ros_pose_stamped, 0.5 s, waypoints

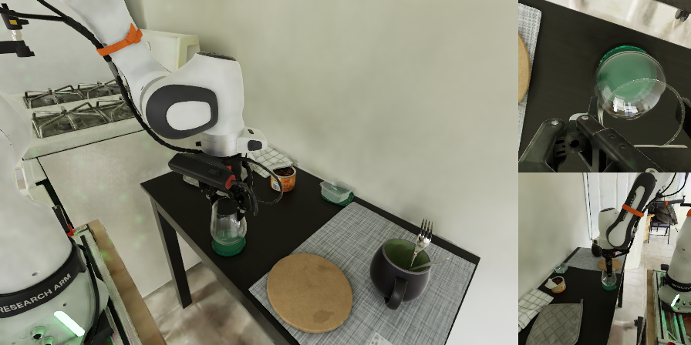R 345 -31 111, -1 0 -100, -31 95 0, 75. Camera 94 -430 518, 56 63 -53, 75 -66 1
pose: {position: {x: 0.3451, y: -0.0308, z: 0.1109}, orientation: {x: 0.155, y: -0.988, z: 0.001, w: 0.003}}
gripper: {position: 0.0748}

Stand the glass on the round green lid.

pose: {position: {x: 0.3430, y: -0.0297, z: 0.1119}, orientation: {x: 0.156, y: -0.988, z: 0.001, w: 0.001}}
gripper: {position: 0.0347}
